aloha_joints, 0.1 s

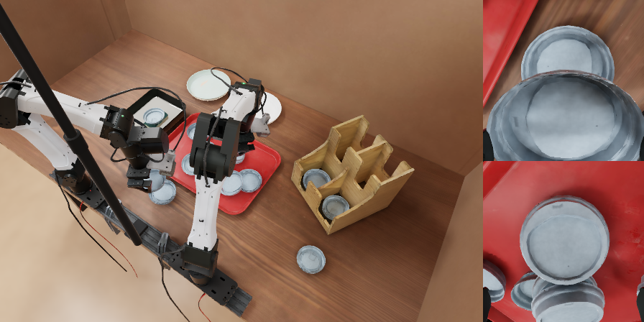R joints 17 123 102 -66 -14 56, 395 -86 99, -2 24 -97, -62 -76 -18, 95. L joints -58 80 52 -56 0 1, 129 47 100, 6 -8 -100, -85 -53 -1, 88. Camera -165 -501 965, 48 33 -81, 57 -82 0
[-1.013, 1.397, 0.902, -0.985, -0.008, 0.017, 0.93, 0.305, 2.142, 1.780, -1.154, -0.238, 0.972, 1.00]

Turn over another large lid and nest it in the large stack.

[-1.014, 1.424, 0.896, -0.957, -0.011, 0.016, 0.89, 0.302, 2.147, 1.743, -1.111, -0.259, 0.882, 1.00]
